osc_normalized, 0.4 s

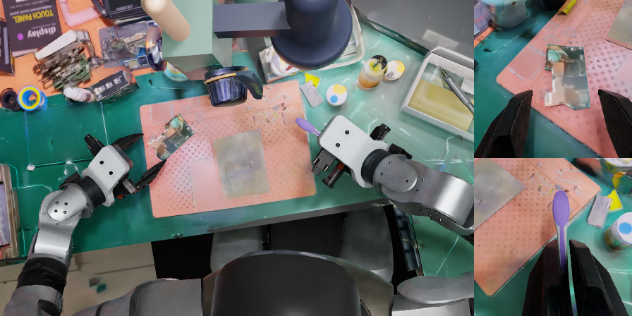R 207 -40 60, 41 59 -70, 81 -59 -2, 7. L 192 236 34, 55 -60 -58, -75 -67 -2, 52. Camera 154 -12 865, 3 13 -99, 0 -99 -13

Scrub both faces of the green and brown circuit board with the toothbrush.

[0.000, 0.000, 0.000, 0.000, 0.000, 0.000, 1.00, 0.003, -0.009, -0.037, 0.000, 0.000, 0.000, -0.24]
